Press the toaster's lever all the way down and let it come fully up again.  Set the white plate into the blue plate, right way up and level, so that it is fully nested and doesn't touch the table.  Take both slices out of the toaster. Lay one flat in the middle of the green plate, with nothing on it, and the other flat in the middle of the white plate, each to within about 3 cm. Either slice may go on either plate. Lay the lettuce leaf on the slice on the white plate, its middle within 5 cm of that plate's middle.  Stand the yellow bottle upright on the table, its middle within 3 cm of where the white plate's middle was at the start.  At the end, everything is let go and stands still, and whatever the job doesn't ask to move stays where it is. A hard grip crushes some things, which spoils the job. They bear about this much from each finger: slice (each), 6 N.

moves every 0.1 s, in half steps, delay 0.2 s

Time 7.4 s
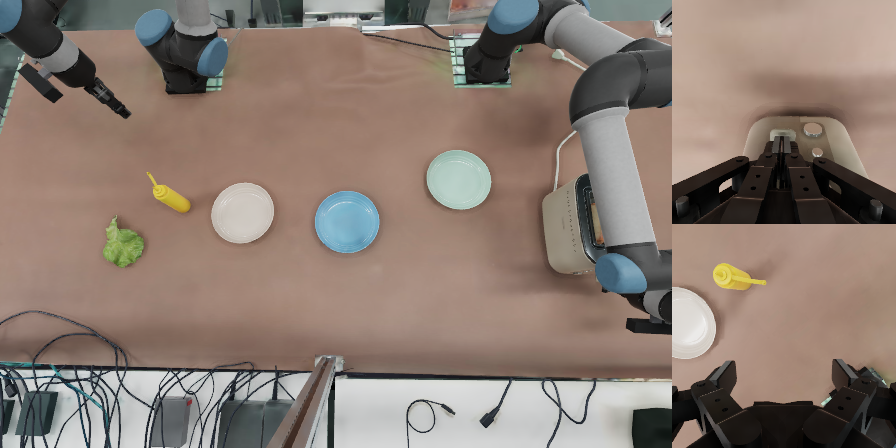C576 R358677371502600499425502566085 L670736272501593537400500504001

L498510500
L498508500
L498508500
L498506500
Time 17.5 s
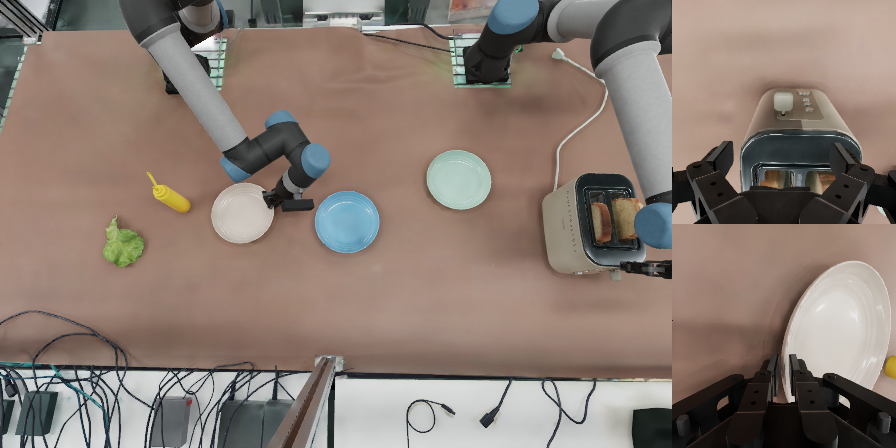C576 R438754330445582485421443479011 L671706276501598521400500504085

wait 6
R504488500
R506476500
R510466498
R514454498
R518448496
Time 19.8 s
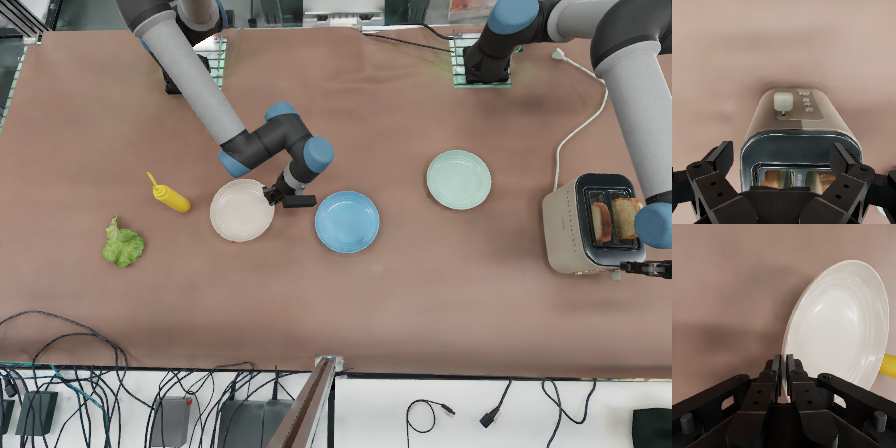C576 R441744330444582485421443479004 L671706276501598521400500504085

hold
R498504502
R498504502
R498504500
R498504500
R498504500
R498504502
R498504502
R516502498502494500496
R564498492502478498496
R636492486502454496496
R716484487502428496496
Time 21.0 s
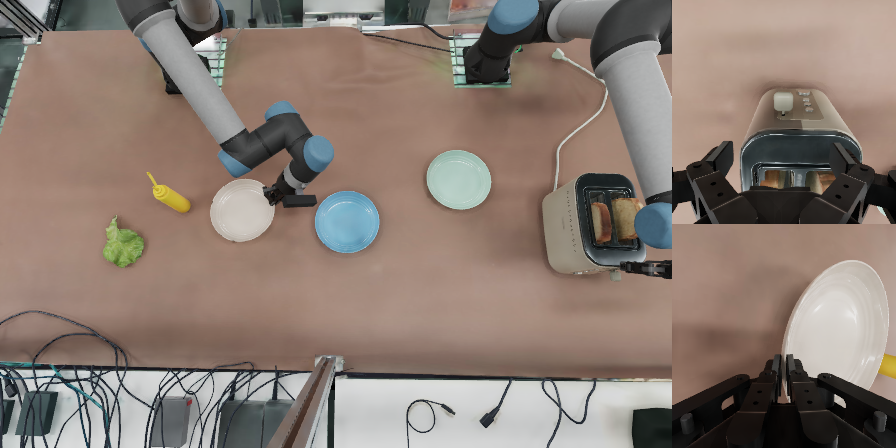C576 R441743330445582485421443479004 L671706276501598521400500504085

R784476499502406496496
R740478505502422498496
R764474525500414498496
R764472543500414500496
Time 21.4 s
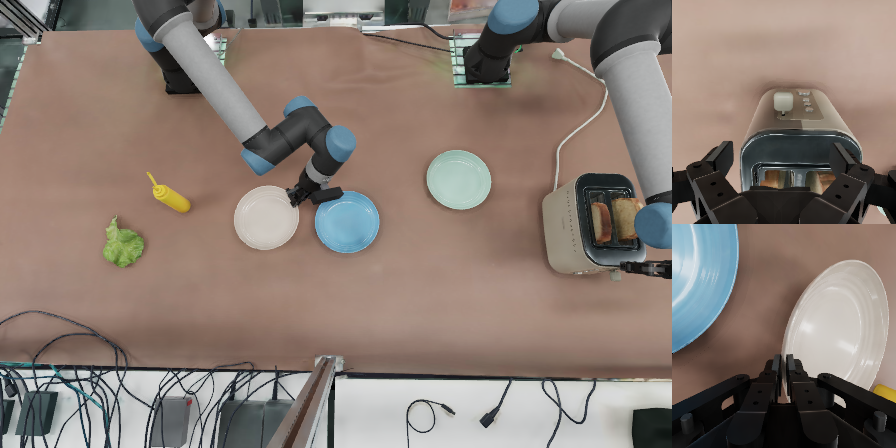C576 R463742328452583473428444459004 L671706276501598521400500504085

R708478539498432500496
R700478548498436502496
R656482544498450502496
R612486534498464502496
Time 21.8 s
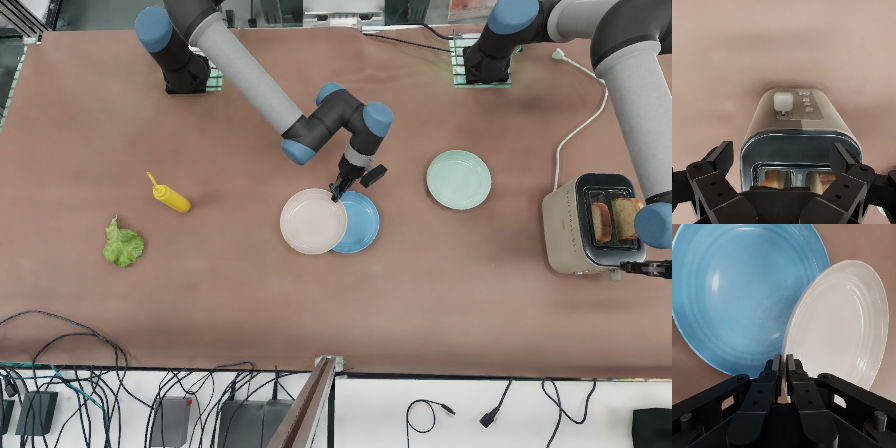C576 R492739332464583459445445437004 L671706276501598521400500504085

R572492524498478500496
R540494514498488500496
R520498506500494500496
R512498502
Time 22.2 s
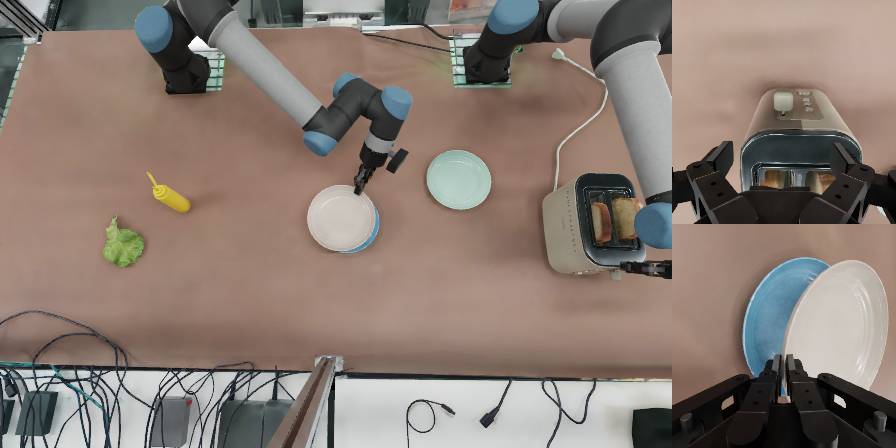C576 R507738336470583453457444429004 L671706276501598521400500504085

R506498500
R504500500
hold
hold
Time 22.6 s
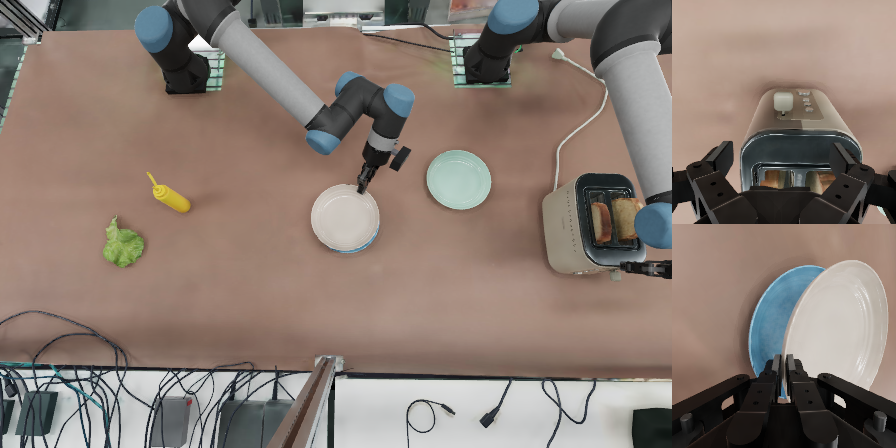C576 R509737337471583452458444429004 L671706276501598521400500504085

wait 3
R500512500
R500524502
R500534502
R500542502
R500548502
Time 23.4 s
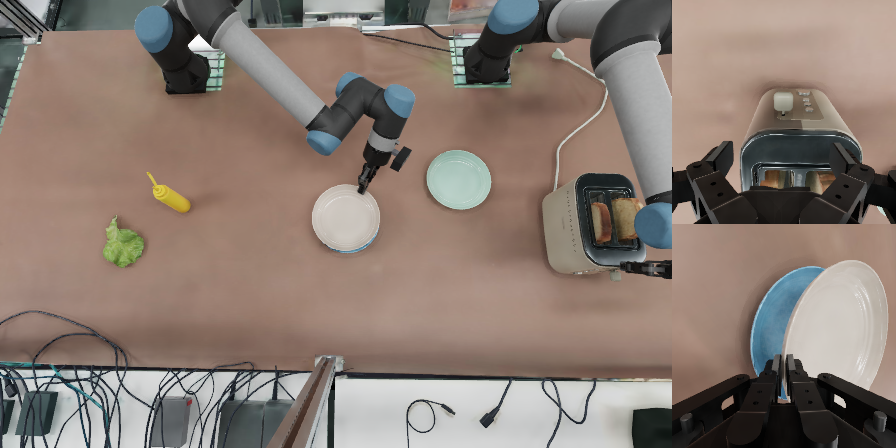C576 R509738337471583452458444428004 L671706276501598521400500504085

R502550502
R502552502
R502546502
R500534502
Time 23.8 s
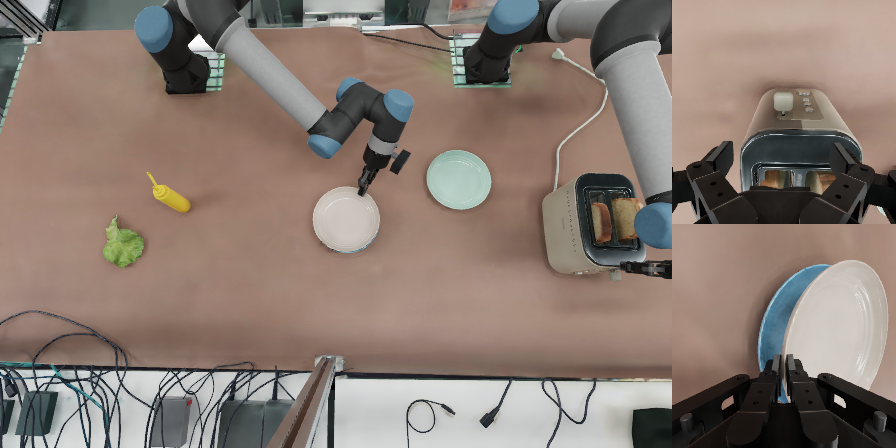C576 R509743337471583452458444428004 L671706276501598521400500504085

R500522502
R498514500498500500522
R498508500498500500522
R498506500498500500522
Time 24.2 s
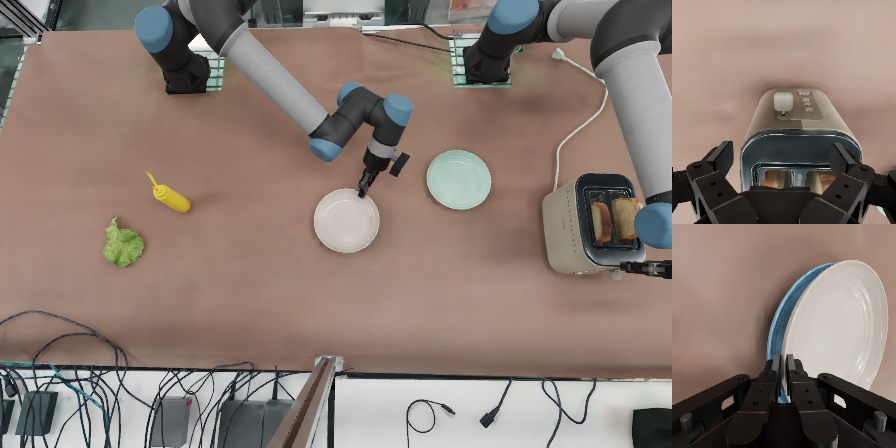C576 R509748337471583452458444428004 L671706276501598521400500504085

R498504500498500500522
R498502500500500500510
hold
hold
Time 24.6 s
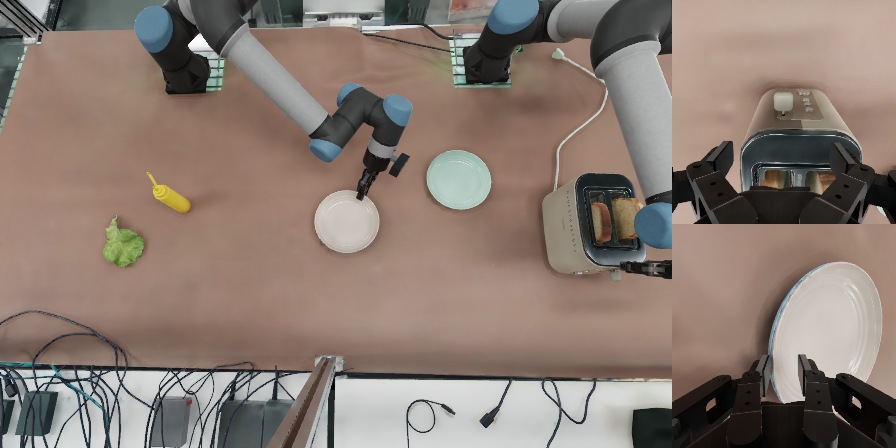C576 R509748337471583451458444429026 L671706276501598521400500504085

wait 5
R504490506
R508478512
R510472514
R506468506
R502466496
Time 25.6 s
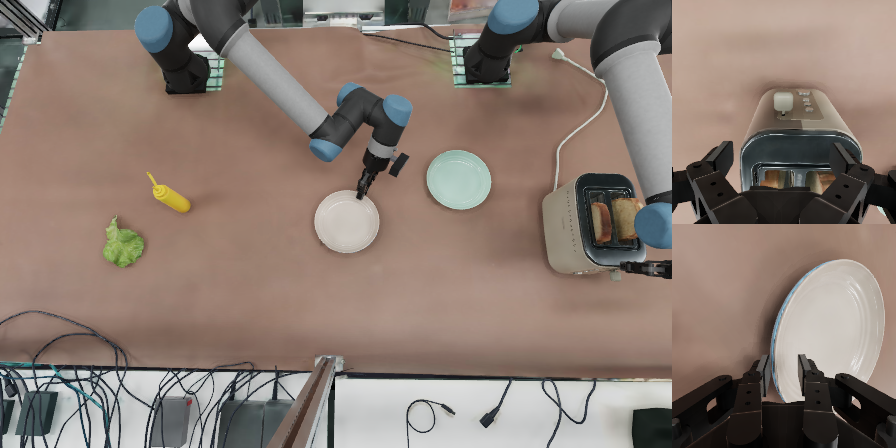C576 R509749338471583452459444428026 L671706276501598521400500504085

R496480486
R494492480
R494500480
R496502484
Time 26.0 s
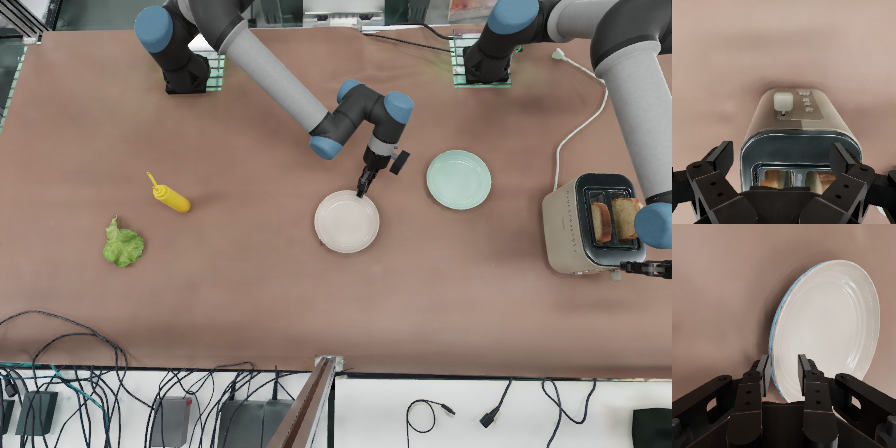C576 R509747338471583452459444428026 L671706276501598521400500504085

R498502488
R498490492
R498478496
R500466498
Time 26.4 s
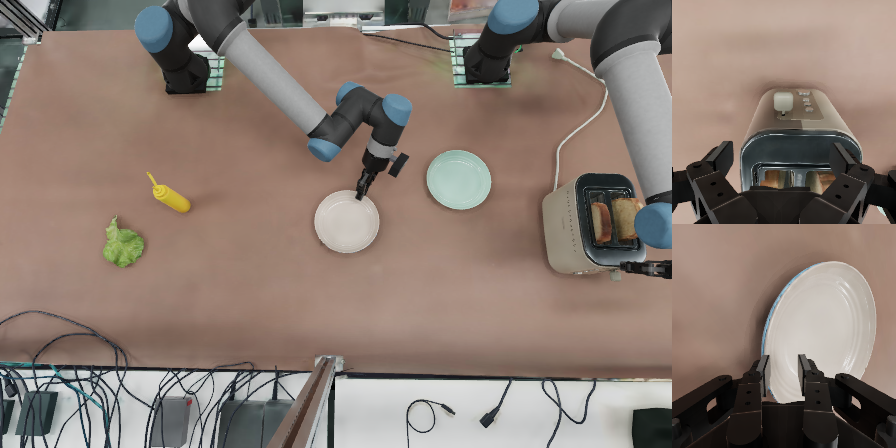C576 R509746336471583452458444428026 L671706276501598521400500504085

R500466498
R502458498498500498540
R502454496498500498540
R502448496498500498540
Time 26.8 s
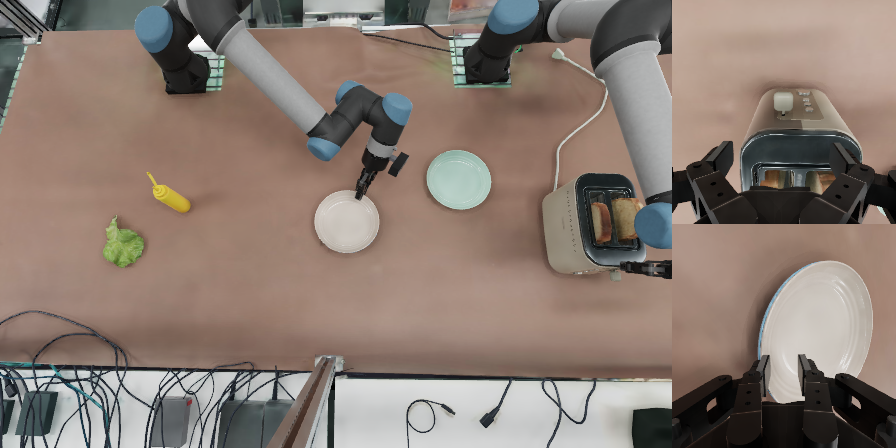C576 R508745336471583452459444428026 L671706276501598521400500504085

R502442496498500498540
R502450496498500498536
R502460496498500498522
R502470496498500498509
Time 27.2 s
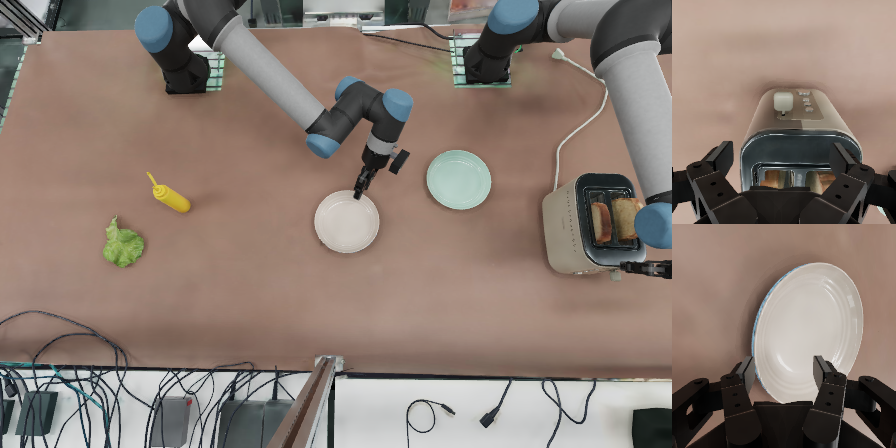C576 R508740336471583452459444428059 L671706276501598521400500504085

R502478496498500498509
R502484496
R502490498
R502496498
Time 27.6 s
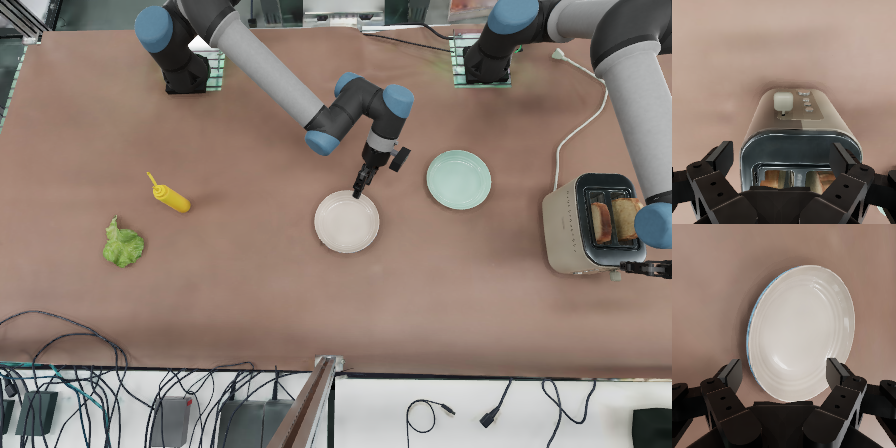C576 R508737336472583452458444428075 L671706276501598521400500504085

hold
hold
R500504500
R500504500
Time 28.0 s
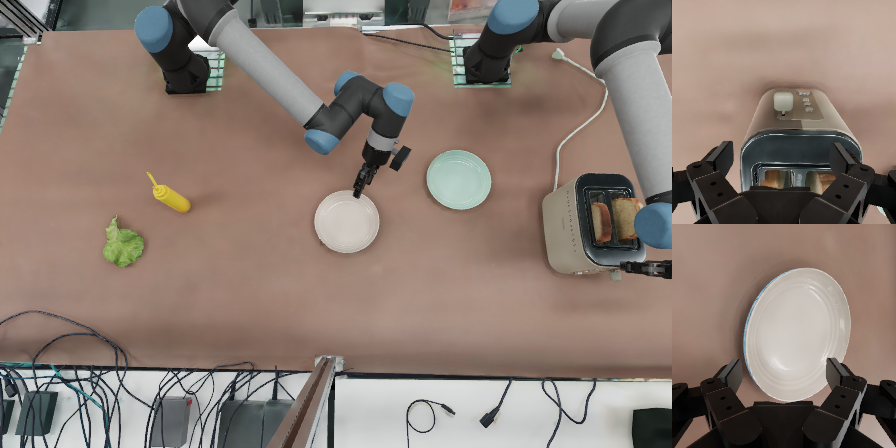C576 R509735336472583451458444429075 L671706276501598521400500504085

R500506500
R500506500
R500506500
R500506500
R500506502
R500504502
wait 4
R488496492502502502500
R454488470506504502500
R402476438512508502500
R336458404520512500500
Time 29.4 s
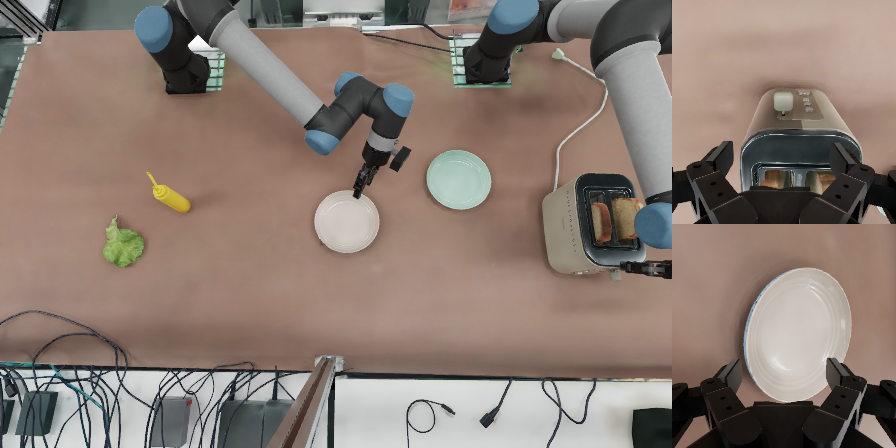C576 R508736335472583452458444429075 L671706276501598521400500504085

R268440379528518498500
R300446399524514498500
R252438397528518494500
R312452428520514494500
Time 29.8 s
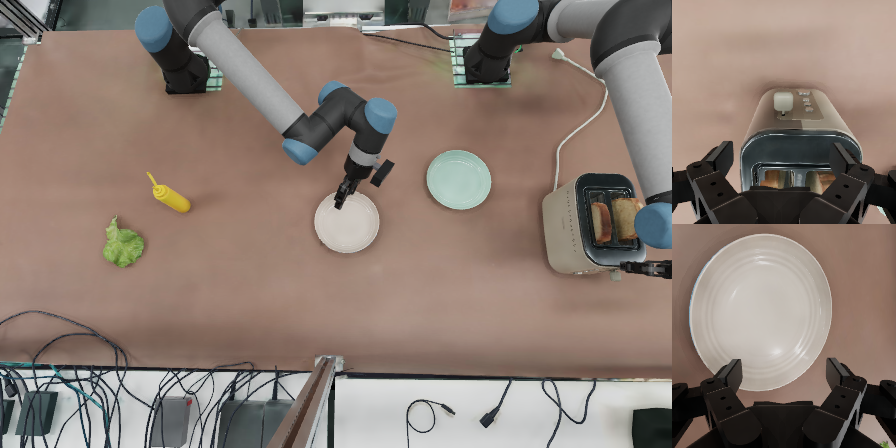C576 R492733325469586459455449427075 L671706276501598521400500504085

R256442429526518492500
R310454450520514492500
R248444455526518488500
R304456470520514490500
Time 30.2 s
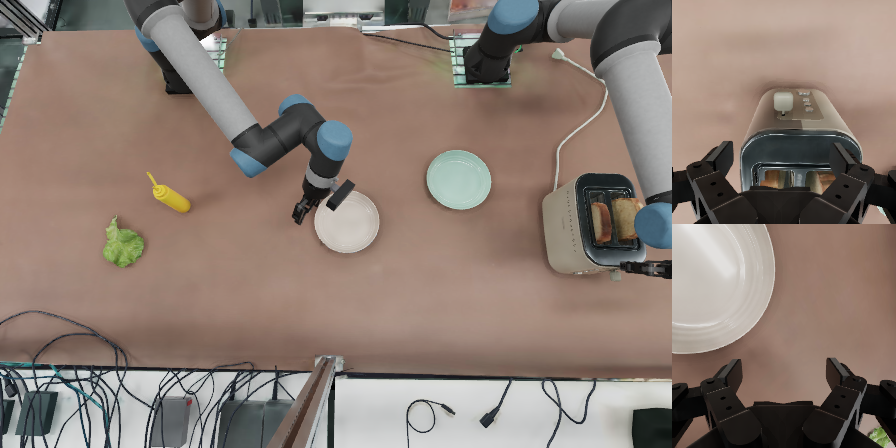C576 R466727315468590470449457425075 L671706276501598521400500504085

R246446481524518484500
R304458490518514486500
R252452509522518480500
R216448533522520476500
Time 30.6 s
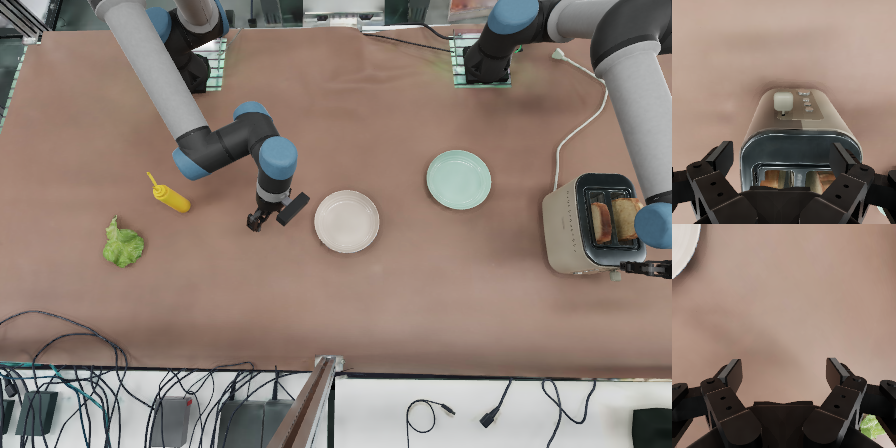C576 R439722310471594481442467425075 L671706276501598521400500504085

R266458533518516478500
R248456557516518474500
R252460579514520472500
R308468568510516476500
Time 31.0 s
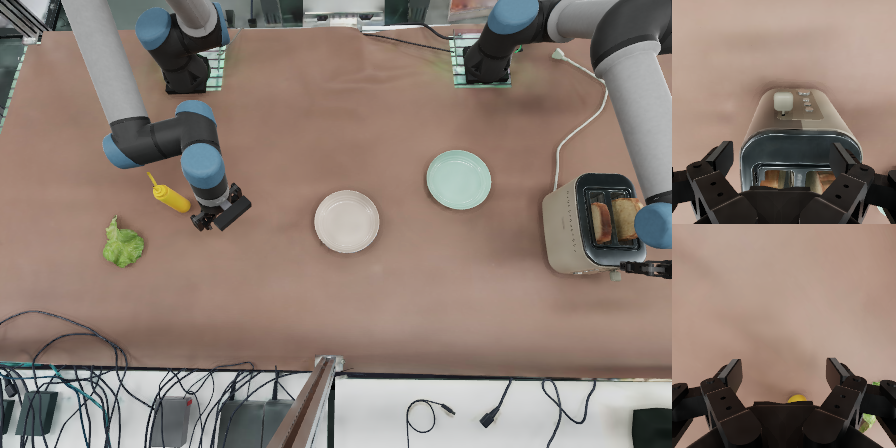C576 R409717311478597492434479427075 L671706276501598521400500504085

R310472582508518474500
R328476590506518474500
R342480594504516474500
R366482588502514476500
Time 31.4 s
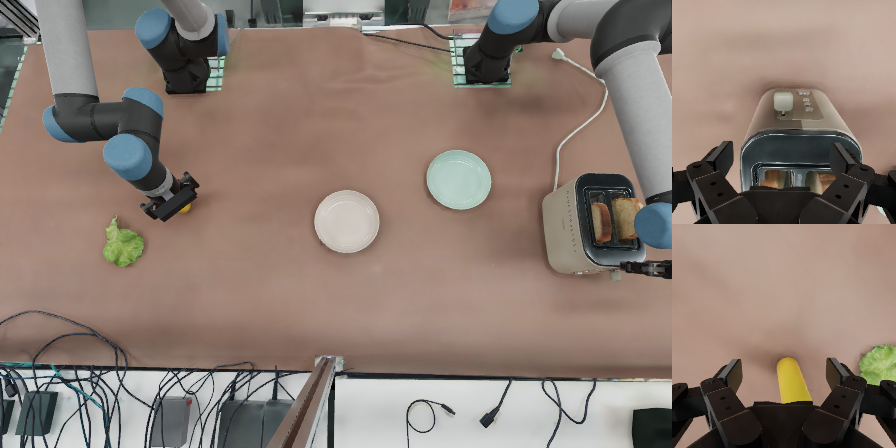C576 R383713320488599499428490432075 L671706276501598521400500504085

R400488572500512482500
R436490548500508488500
R464494530500504492500
R482494516
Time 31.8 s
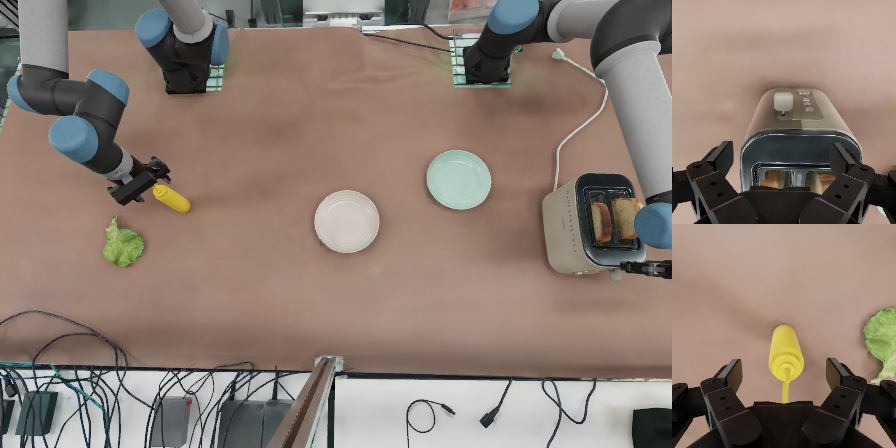C576 R366711330498600501423498436075 L671706276501598521400500504085

R492496510
R496496506
R498496504
R500496504
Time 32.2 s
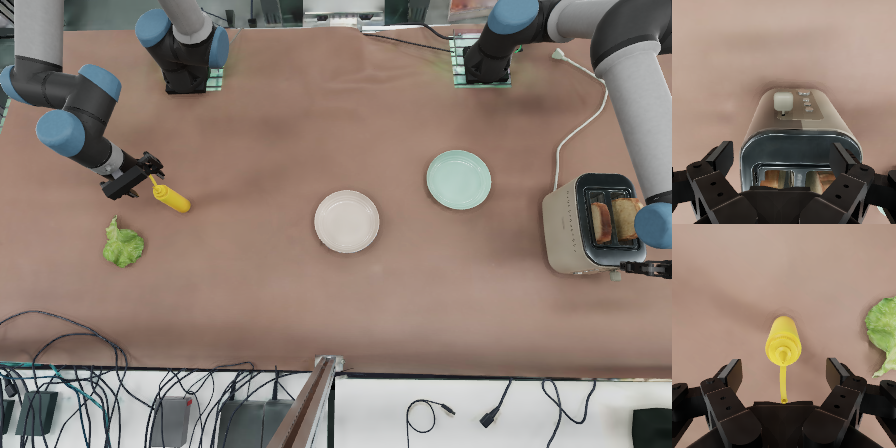C576 R363711332500600501422500437075 L671706276501598521400500504085

hold
hold
hold
hold
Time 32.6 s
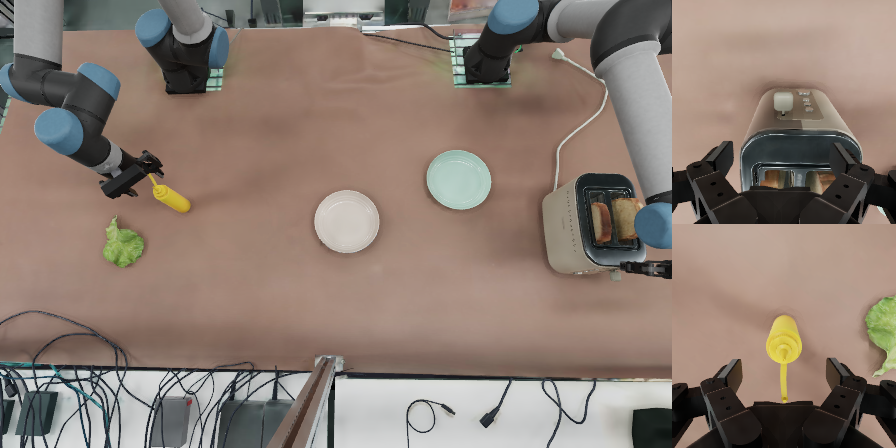C576 R363711333500600501422501437075 L671706276501598521400500504085

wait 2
R500514498
R500526498
R500538498
R500546498
R500550500
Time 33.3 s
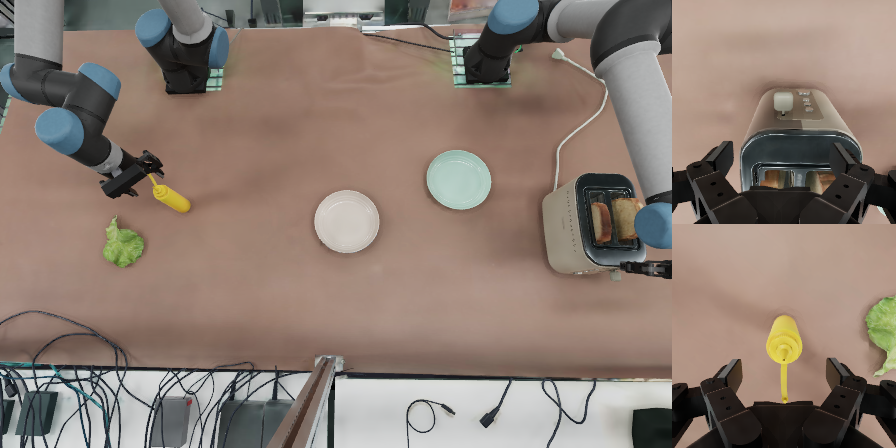C576 R363711333500600500422501437075 L671706276501598521400500504085

R500550500
R500550500
R500550500
R502548498
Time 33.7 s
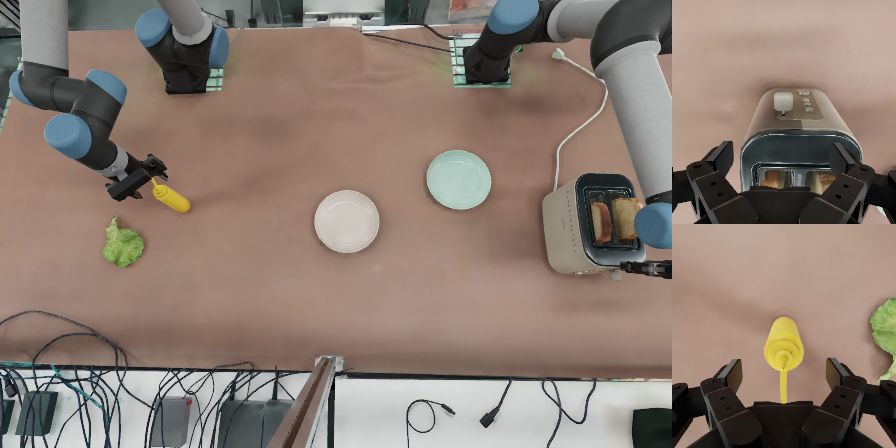C576 R363717333500600500422500437075 L671706276501598521400500504085

R502546498
R502544498
R502540500
R500536500
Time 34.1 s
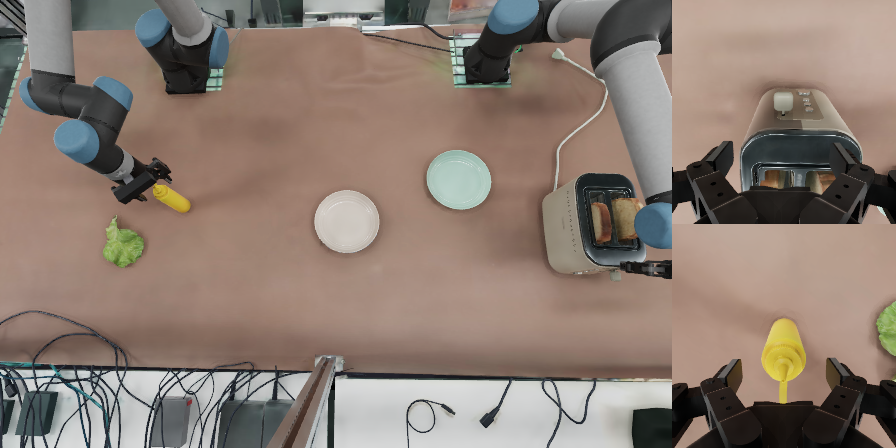C576 R363721333500600500422500437075 L671706276501598521400500504085

R500534500
R500528500
R500520500500500500460
R500514500500500500460
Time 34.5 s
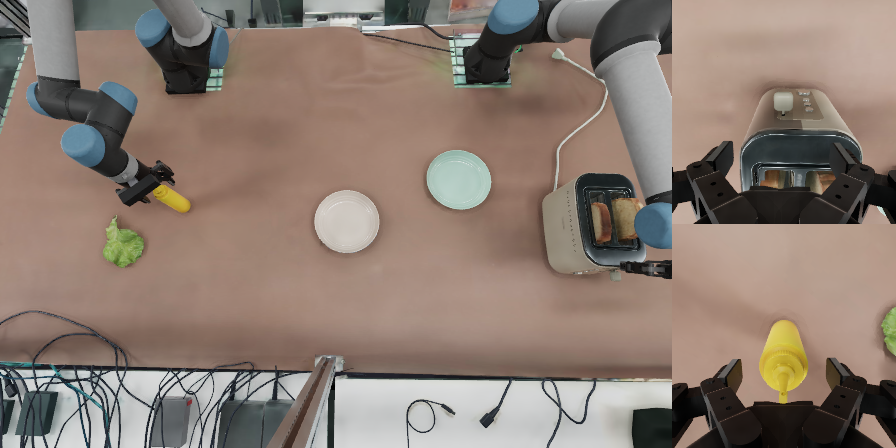C576 R363726332500600500422500437075 L671706276501598521400500504085

R500510500500500500460
R500506500
R500506500500500500460
R500504500500500500472
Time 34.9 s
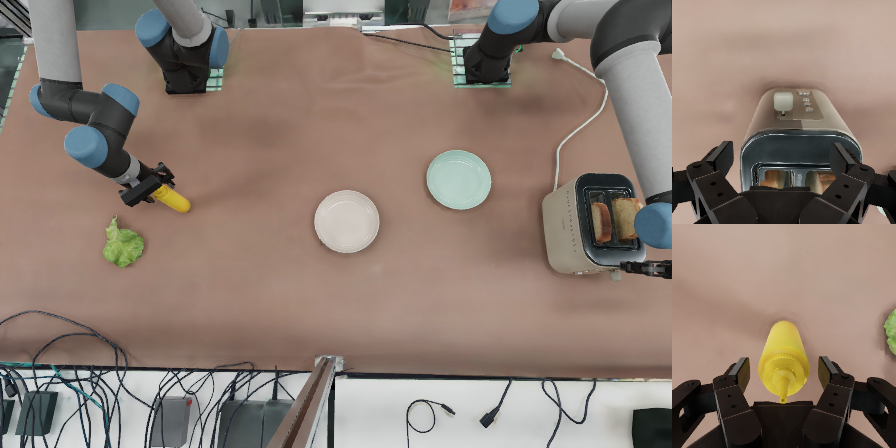C576 R363727333500600500422500437055 L671706276501598521400500504085

R500504500500500500484
R500504500500500500485
R500502500502500500486
R500502500502500500486
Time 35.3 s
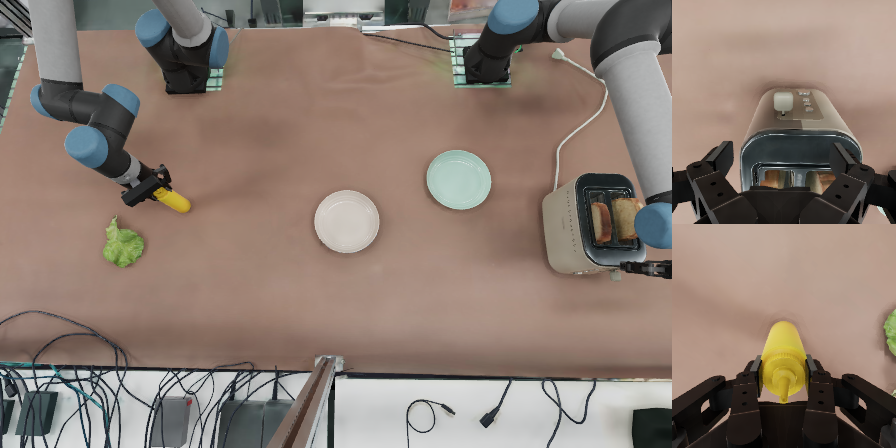C576 R363727332500600500422500437034 L671706276501598521400500504085

R500502500502500500486
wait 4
R500490502
R500478502
R500468502
R502458502
R500460500
R500468500
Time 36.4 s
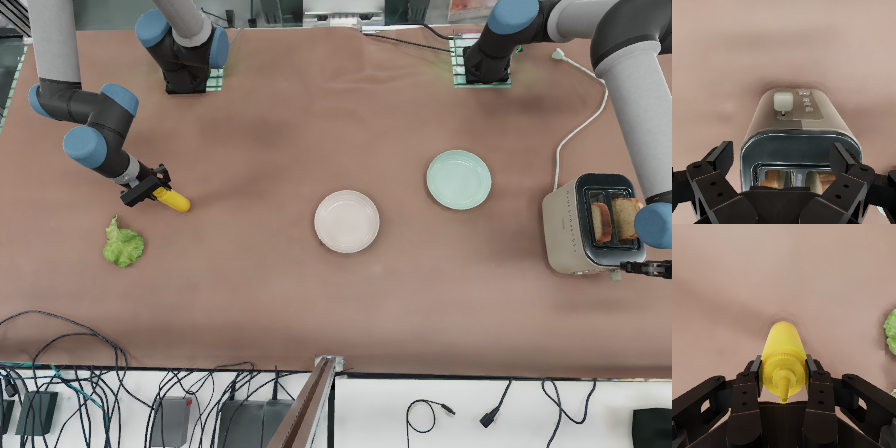C576 R363726332500600501422501437034 L671706276501598521400500504085

R500476498
R500482498
R500486498
R500488498
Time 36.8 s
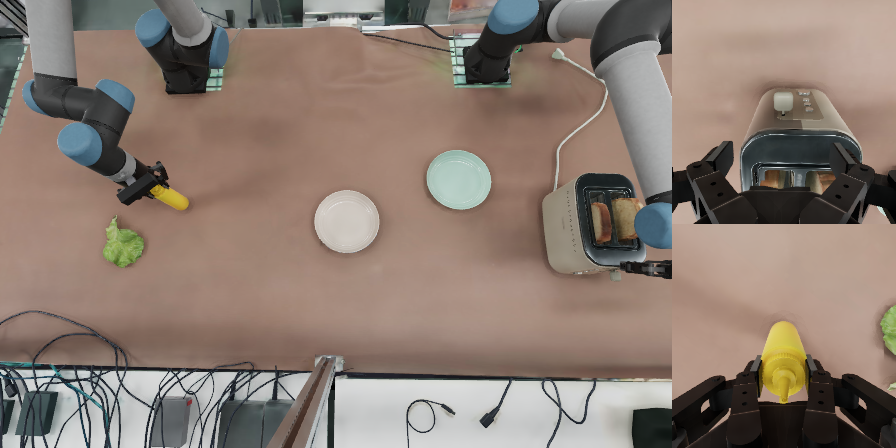C576 R363723333501600501422501437034 L671706276501598521400500504085

R500490498
R500494498
hold
hold
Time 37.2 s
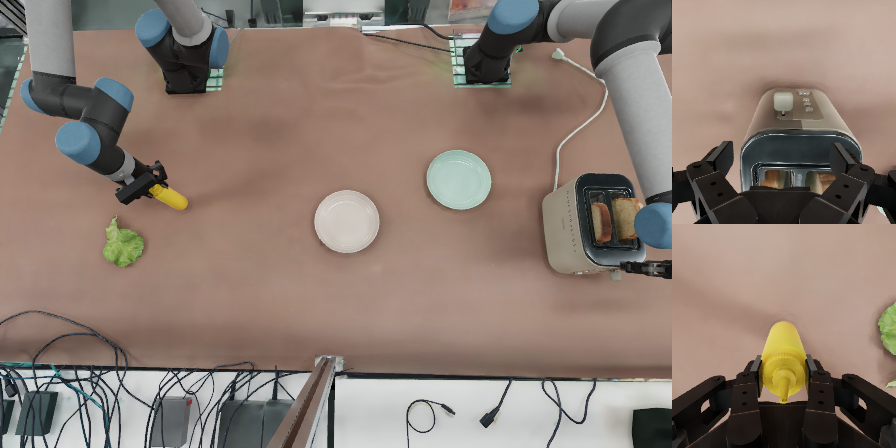C576 R363722333500600501422501437034 L671706276501598521400500504085

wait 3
R520502492500498500490
R576502470500492500490
R652502448500482500490
R734506435500474500490
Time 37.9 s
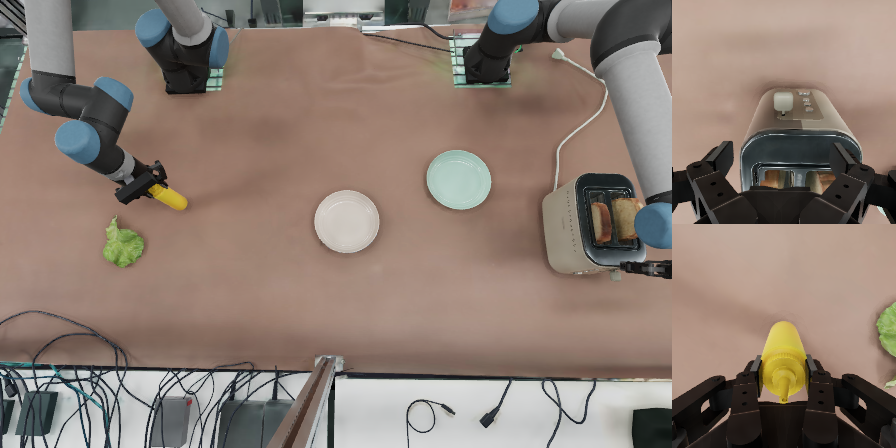C576 R364721332500600500422500437034 L671706276501598521400500504085

R708508445500478500490
R746512455500474500490
R750516473500474500490
R724516485502478500490
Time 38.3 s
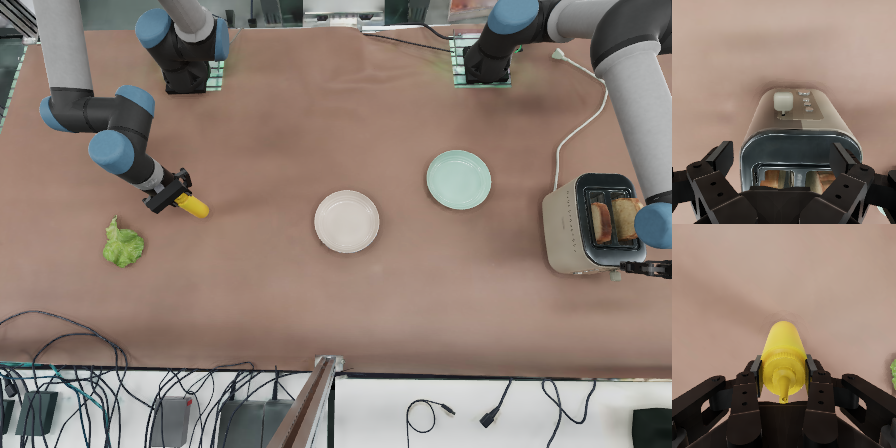C576 R385721325500600500428500431034 L671706276501598521400500504085

R668516496502484500490
R606512500502490500490
R558510502502494500490
R528508502
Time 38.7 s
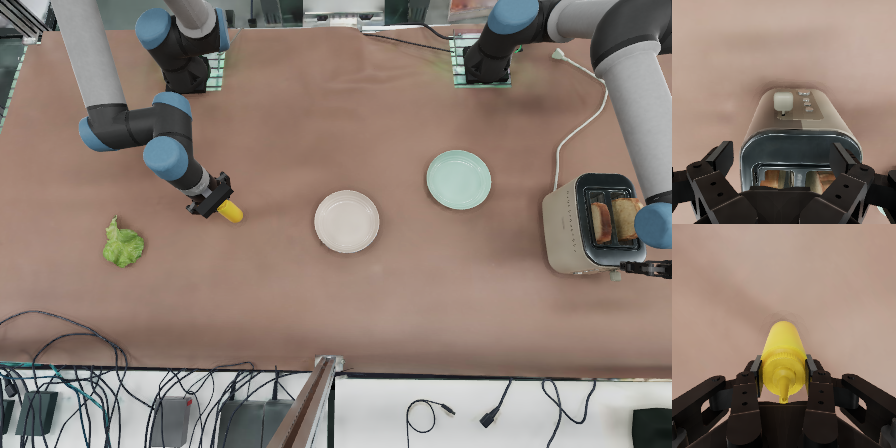C576 R411722322500600500434500425034 L671706276501598521400500504085

R512506502
R506506502
R502506502
R500504500
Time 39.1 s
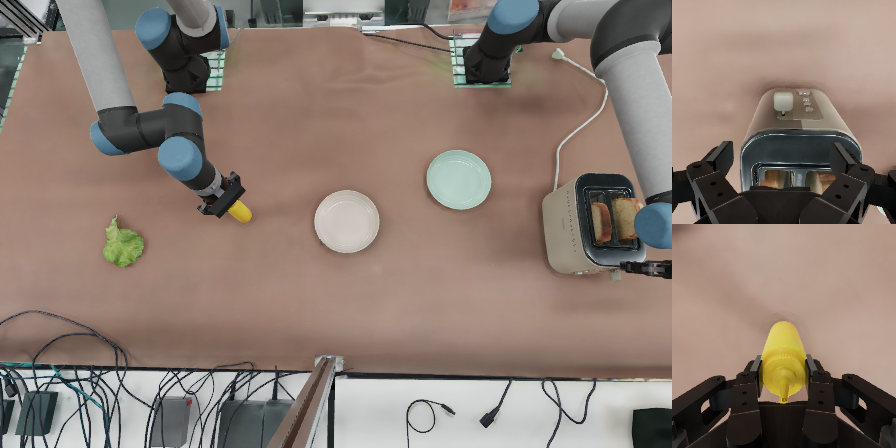C576 R416723323500600500436500423034 L671706276501598521400500504085

hold
hold
hold
hold
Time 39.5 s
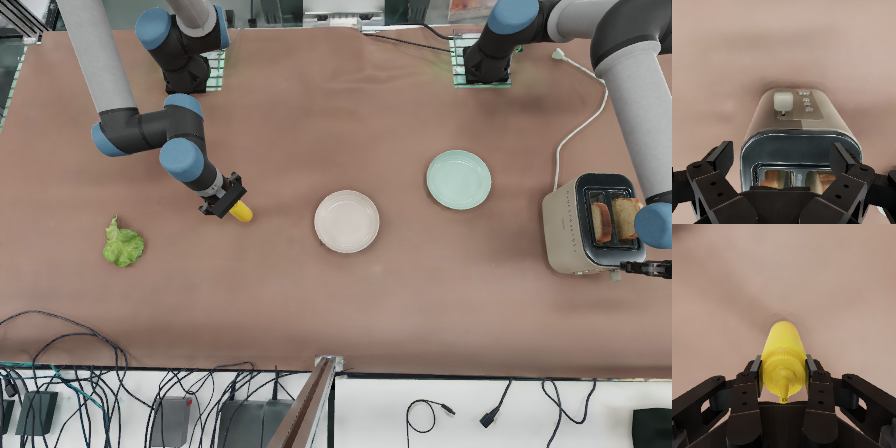C576 R417723323500600500436500423034 L671706276501598521400500504085

hold
R498512500
R498524500
R498534500
R498532500
R498524500
R500516502500500500540
R500510502500500500540
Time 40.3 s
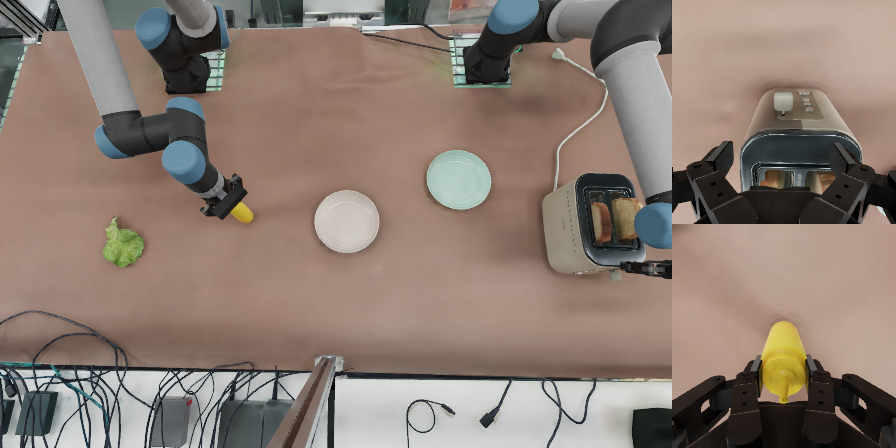C576 R416726322500600500436500423034 L671706276501598521400500504085

R500506502500500500540
R500504502500500500540
R500504502500500500540
R500502502500500500527
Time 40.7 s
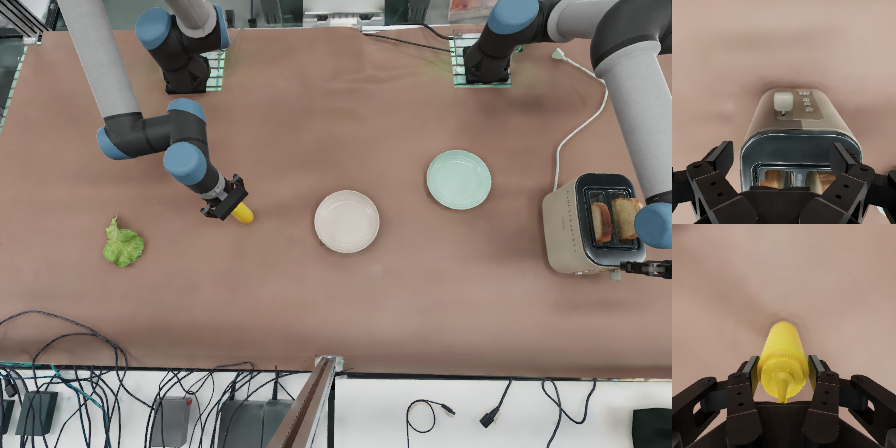C576 R416728322500600500436500423051 L671706276501598521400500504085

R500502502500500500514
R500500500500500500511
hold
hold
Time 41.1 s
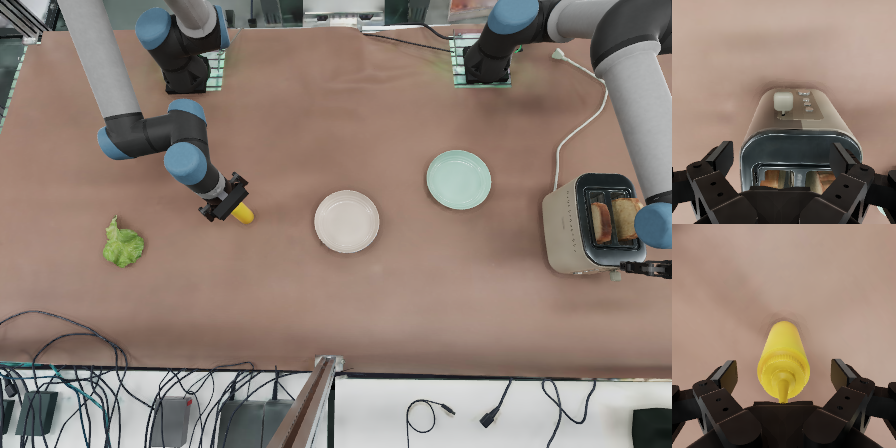C576 R416728323500600500436500423084 L671706276501598521400500504085

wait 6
R500488500
R500476500
R500464500
R500454500
R500448500
